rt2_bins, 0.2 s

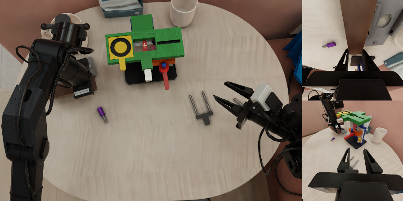R 371 -165 160, 61 75 -24, 77 -63 -1, 35. L 452 176 46, 5 -23 -97, 99 16 2, 36. Camera 159 26 910, 26 -1 -97, -6 -100 0

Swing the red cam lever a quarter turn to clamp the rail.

0 136 160 118 124 129 140 165 114 118 132 133 120 117 255
